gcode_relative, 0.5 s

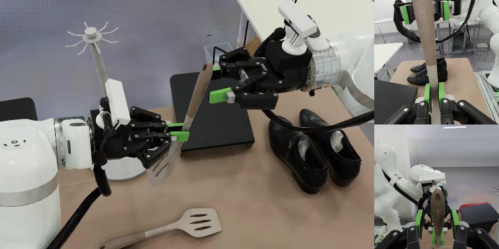R 401 -41 447, -7 100 2, 100 7 0, 48. L 397 13 342, 8 -97 -23, -100 -9 0, 14. Camera -10 93 857, 63 -14 -76, -22 -97 0

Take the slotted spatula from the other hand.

T1 G91 G1 X-0.9 Y12.7 Z0.8 A0.0 B0.0 C0.0 S47.1
T2 G91 G1 X0.0 Y0.0 Z0.0 A0.0 B0.0 C0.0 S0.1
